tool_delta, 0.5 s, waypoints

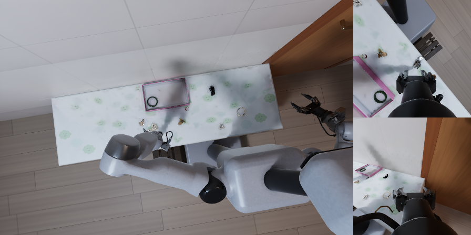R 712 1054 197, -45 62 65, 84 3 54, 88. L -120 1221 -45, -1 100 0, -50 0 -87, 53. Camera 1284, 0 100 8, 100 0 0

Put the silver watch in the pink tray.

L516520501500500512501
